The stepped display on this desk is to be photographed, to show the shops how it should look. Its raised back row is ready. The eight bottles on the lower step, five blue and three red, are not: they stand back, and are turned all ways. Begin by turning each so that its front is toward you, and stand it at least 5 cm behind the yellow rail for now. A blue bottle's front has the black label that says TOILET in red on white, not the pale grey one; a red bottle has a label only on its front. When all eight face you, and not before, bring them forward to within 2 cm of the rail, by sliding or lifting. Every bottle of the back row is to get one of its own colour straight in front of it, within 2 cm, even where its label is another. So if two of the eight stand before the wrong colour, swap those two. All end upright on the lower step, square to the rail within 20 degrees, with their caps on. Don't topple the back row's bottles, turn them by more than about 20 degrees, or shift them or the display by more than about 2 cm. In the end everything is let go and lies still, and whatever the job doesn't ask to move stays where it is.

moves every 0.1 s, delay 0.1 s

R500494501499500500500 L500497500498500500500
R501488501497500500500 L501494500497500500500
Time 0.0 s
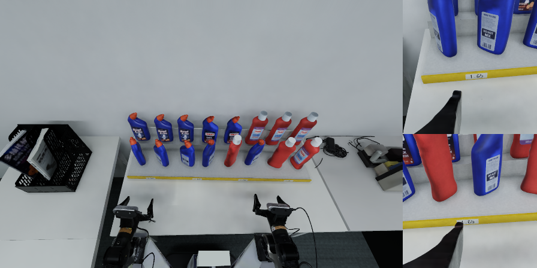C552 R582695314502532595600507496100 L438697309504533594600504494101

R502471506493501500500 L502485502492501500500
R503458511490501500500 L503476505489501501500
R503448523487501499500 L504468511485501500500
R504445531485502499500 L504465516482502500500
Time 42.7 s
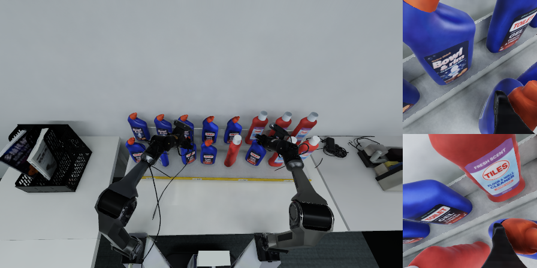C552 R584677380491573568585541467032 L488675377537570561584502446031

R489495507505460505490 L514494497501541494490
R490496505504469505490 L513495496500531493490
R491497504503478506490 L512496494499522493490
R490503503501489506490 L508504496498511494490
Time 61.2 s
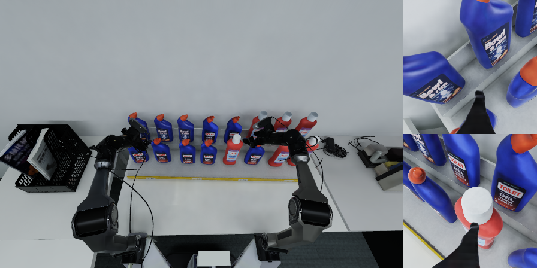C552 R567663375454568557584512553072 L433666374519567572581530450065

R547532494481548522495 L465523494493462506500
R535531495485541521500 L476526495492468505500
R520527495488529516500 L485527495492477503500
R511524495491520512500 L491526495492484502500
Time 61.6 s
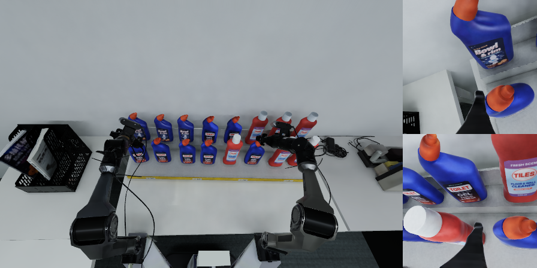C552 R583665375473569568594533504067 L420664373481565574590541487065

R504523496491511509500 L495529495491490500500
R499524496492505507500 L498531495490494499500
R496525495492501506500 L500532496490497498500
R495525495492500505500 L501533496489498498500
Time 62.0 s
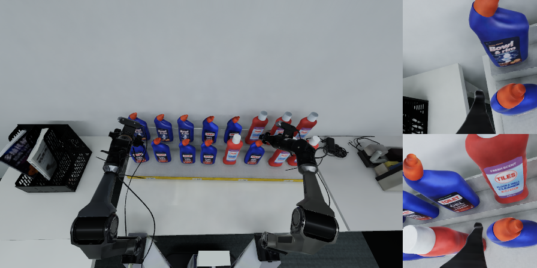C552 R586665375479568570592538491067 L418662373472563573590543497065

R495525495492500505500 L502533496489498498500
R495525495492500505500 L502533496489498498500
R496521496493500504500 L501527496491498498500
R496516498494500503500 L501519496494499498500
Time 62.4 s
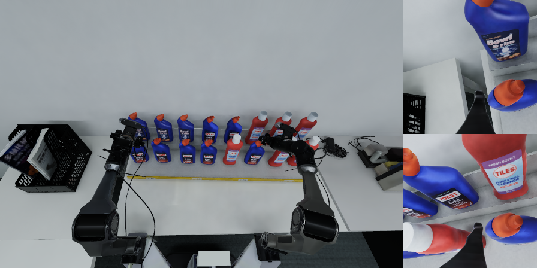C552 R586668374479570569592539489067 L418667373472567569590543495065

R497511499496500503500 L501512497497500499500
R498507500498500502500 L501506498
R498503500 L500503499
hold
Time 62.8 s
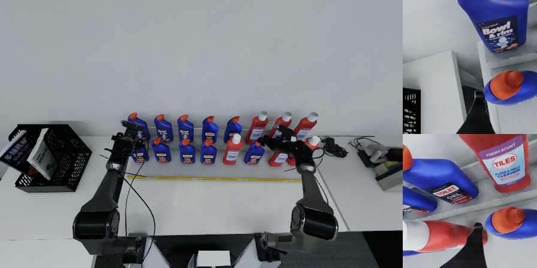C552 R585671373477572566590541487067 L418670372472570566591542494065

hold
hold
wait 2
L500498501
hold
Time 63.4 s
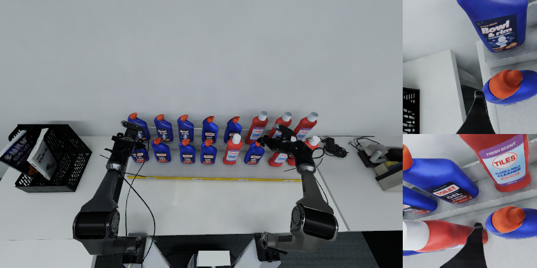C552 R585671373477572566590541487067 L418671372472570566591541494065

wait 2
R499506505500499499500 L496503506501499500500
R496511510500497499500 L492508512502499501500
R495519516501498499494 L491516518502499501496
R493523519501498500494 L490523520
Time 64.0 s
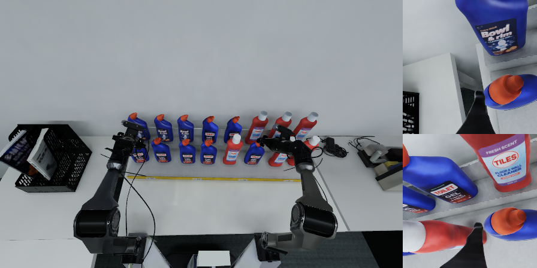C552 R584673375476572565591540489066 L418672374473569567591542494065

R495520517501499500488 L492522517500499500488
R496516514501500500490 L493517513500499500490
R498508508501500500460 L495509507500499500460
R499503504501500500460 L496504503500499500460
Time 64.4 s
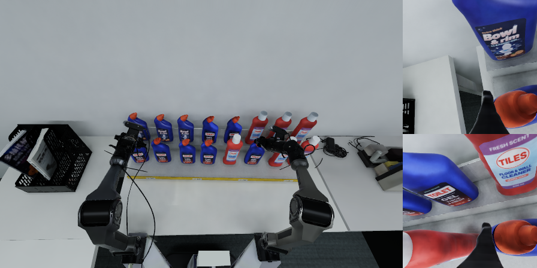C552 R583680380475572565591540490046 L416678379473569567591541494046

R499500502501500500462 L497501501500499500461
R500501501500501500469 L498502500500499500472
R501501501500501500469 L497502500500499500472
R501501501500501500469 L498502500500499500472
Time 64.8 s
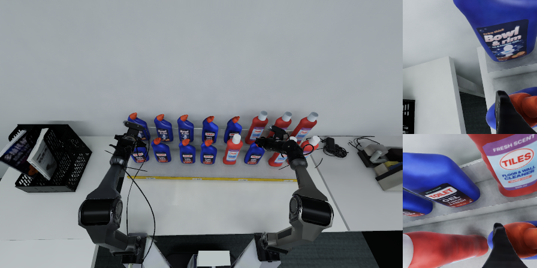C552 R582680380475572565591540491032 L416678380473568568591542495029

R502490501501502500490 L501492500
R502480501501503501490 L503482499500501500490
R502481501 L503483499
R501482501 L502485499
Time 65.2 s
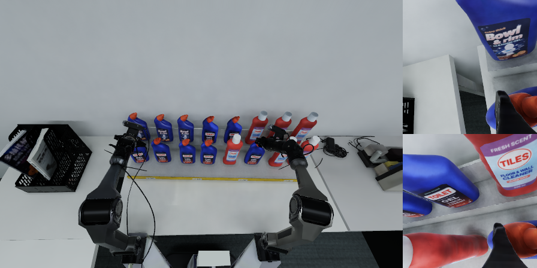C552 R583680380475573564591541489032 L416678379473570566591541495029

R500482502503501500490 L502485501
R500482503504501500490 L501485502
R500483503504501500490 L501485502
R501485504505500499490 L501484502503500500490
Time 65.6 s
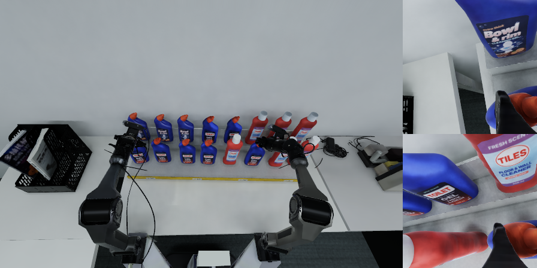C552 R583680379475574563590541487032 L416679379473571566591540494029

R501487503504500499490 L501485502503500500490
R501490502504500499490 L501486503504501500490
R500492501503500499490 L501487504504501501490
R500494501 L501488504505501500490
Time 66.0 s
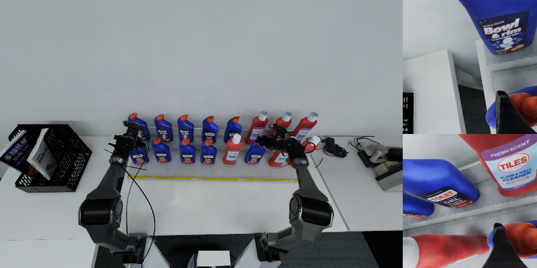C552 R583678380476573564590541488032 L416678378473572564591540494029

R500496501 L501489504504500500490
R500498501 L501491503503500500490
L501493502
L500496501
